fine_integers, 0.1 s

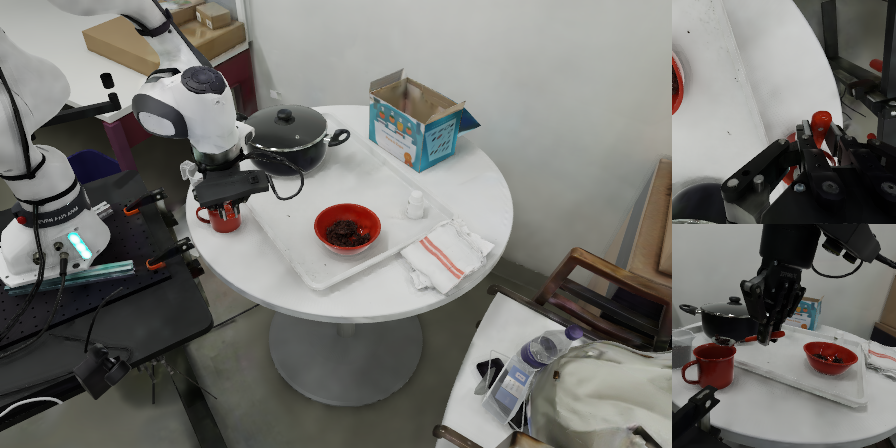R 310 -140 156, 3 14 -99, -98 18 0, 17. Camera 105 -928 855, 38 62 -69, 85 -52 0
31017,-14037,15573,-19355,23295,1308,1686

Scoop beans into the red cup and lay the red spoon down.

30871,-14063,15784,-19449,23320,1266,0
